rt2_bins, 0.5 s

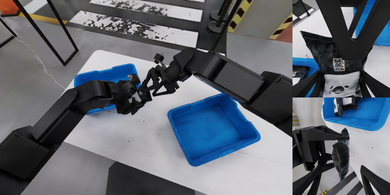R 470 12 200, -25 73 -64, 22 -60 -77, 67. L 463 55 157, 26 -70 -67, -94 -34 -1, 60. Base. Camera 217 24 600, 50 0 -87, 0 -100 0

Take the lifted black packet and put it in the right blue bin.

0 124 136 120 128 129 128 82 127 127 129 128 128 129 177 128 128 128
